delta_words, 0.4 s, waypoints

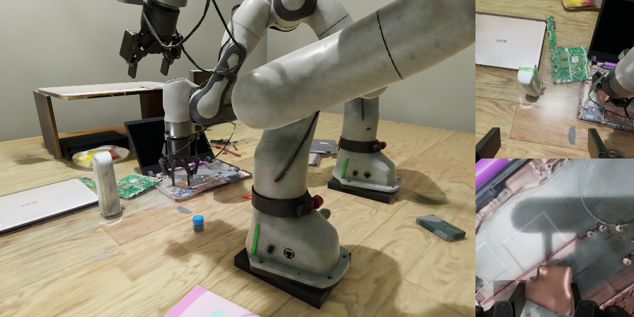R -202 424 986, 0 100 0, 100 0 8, 49. L -217 44 758, -35 89 30, 62 -2 78, 88. Camera 437, 0 32 95, 100 0 0

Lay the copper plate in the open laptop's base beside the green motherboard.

R away 1 tipaway 0 open 14
